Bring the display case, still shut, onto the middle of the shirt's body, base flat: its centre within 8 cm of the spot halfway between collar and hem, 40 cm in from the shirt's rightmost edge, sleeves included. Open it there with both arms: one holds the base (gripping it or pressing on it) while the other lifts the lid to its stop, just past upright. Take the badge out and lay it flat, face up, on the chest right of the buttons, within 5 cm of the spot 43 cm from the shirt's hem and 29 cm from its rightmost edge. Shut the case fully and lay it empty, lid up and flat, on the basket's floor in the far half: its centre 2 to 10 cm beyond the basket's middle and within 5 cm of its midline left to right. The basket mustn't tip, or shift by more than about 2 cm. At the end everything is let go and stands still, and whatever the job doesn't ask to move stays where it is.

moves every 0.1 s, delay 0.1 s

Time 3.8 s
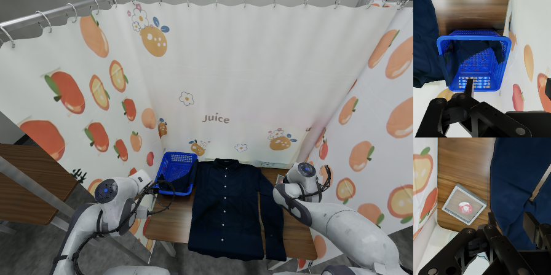C546 R616735375513595527402517488039e592623252 L429695352501588547400498506088e433651202

R517528531495497493500
R518532533495496492500
R515525527496498494500
R514528529496498494500
R515529531496498494500
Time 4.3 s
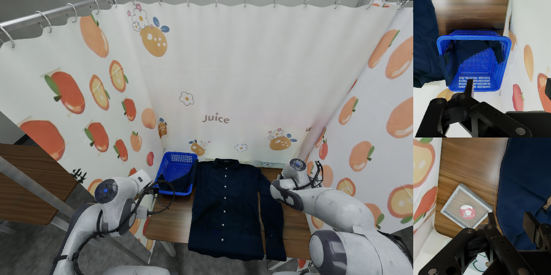C546 R620746383518596521404522482039e593624270 L429695352501588547400498506088e433651202

R516532534495498493500
R513525528496499495500
R514528530496499495500
R515530531496498494500
R516533533495498493500
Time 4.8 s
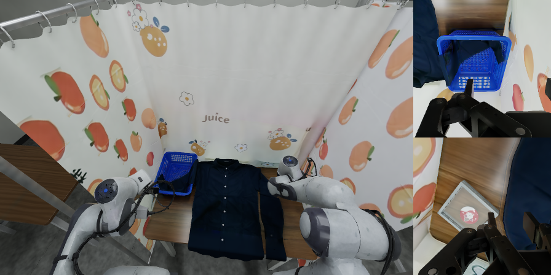C546 R623757391522596515406525477039e595628286 L429695352501588547400498506088e433651202

R513525527496499494500
R512527527496499495500
R511526525497499495500
R510524524497499495500
R509521521497500496500
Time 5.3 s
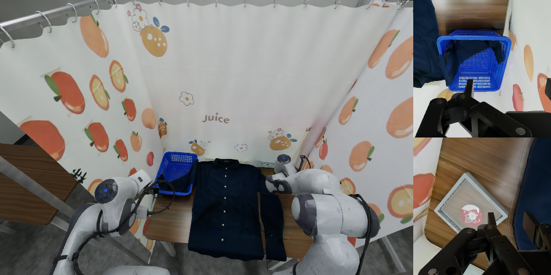C546 R626768398526596511408528473039e596635300 L429695352501588547400498506088e433651202

R507518518498500496500
R506515516499500497500
R505512513499500497500
R504509511
R503507510
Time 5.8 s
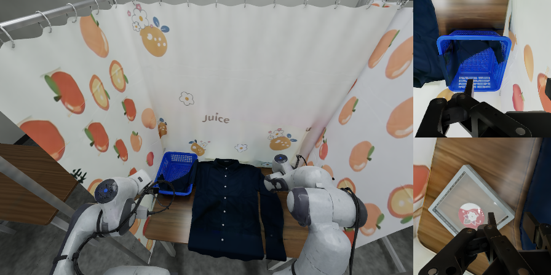C546 R628775403527596509408529472039e597640307 L429695352501588547400498506088e433651202

R503506510
R502506510
R502507510
R502505508
R502503508
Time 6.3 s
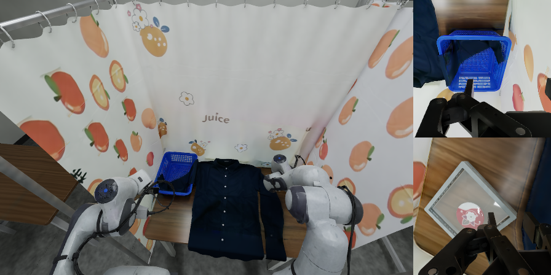C546 R628778404527596508408529472039e597642310 L429695352501588547400498506088e433651202

R502500507
R502498507
R502498506
R502498506
R502499505
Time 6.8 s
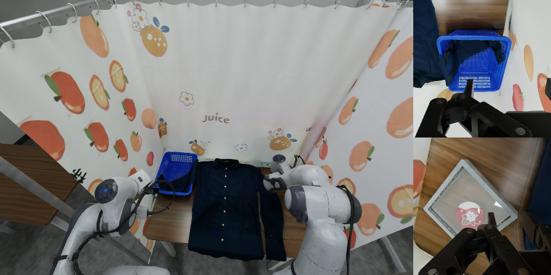C546 R628779405528596508409529472039e597643311 L429695352501588547400498506088e433651202

R501500503
R501500502
hold
hold
hold
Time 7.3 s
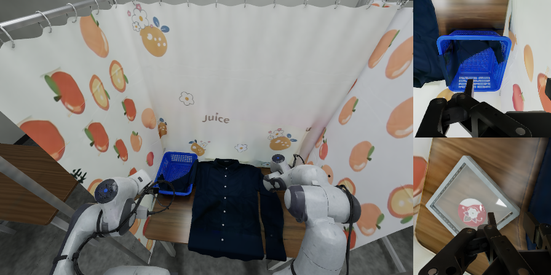C546 R628779406529595509409531472039e597643311 L429695352501588547400498506088e433651202

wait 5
R499501499
R498502499
R497505498
R497508498
R498511497
R499512497
R500511497
R500510498
